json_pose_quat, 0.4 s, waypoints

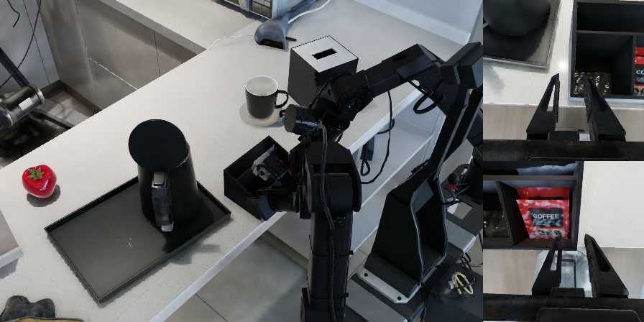R 318 9 78, 43 2 -90, 0 -100 -2, 26. L 312 164 78, 82 3 -57, 4 -100 1, 27. Camera -207 745 972, 49 -51 -71, -72 -70 0
{"right": {"position": [0.318, 0.009, 0.078], "rotation": [0.009, -0.976, 0.000, -0.220], "gripper": 0.026}, "left": {"position": [0.312, 0.164, 0.078], "rotation": [0.007, -0.887, -0.021, -0.462], "gripper": 0.027}}

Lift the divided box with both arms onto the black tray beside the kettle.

{"right": {"position": [0.327, 0.009, 0.053], "rotation": [0.003, -0.976, 0.001, -0.219]}, "left": {"position": [0.326, 0.158, 0.058], "rotation": [-0.001, -0.891, -0.009, -0.455], "gripper": 0.026}}
